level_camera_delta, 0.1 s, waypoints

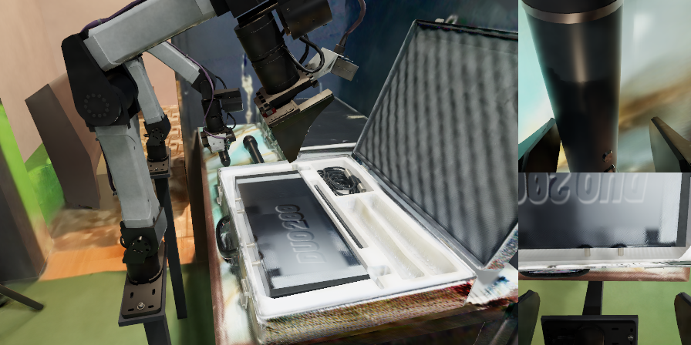R 44 229 535, 44 89 9, 18 1 -98, 87. L -140 506 1118, 12 99 4, -97 13 -23, 56. Camera 529, 0 47 88, 100 0 0

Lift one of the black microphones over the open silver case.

R500500500 L512502501501501495496
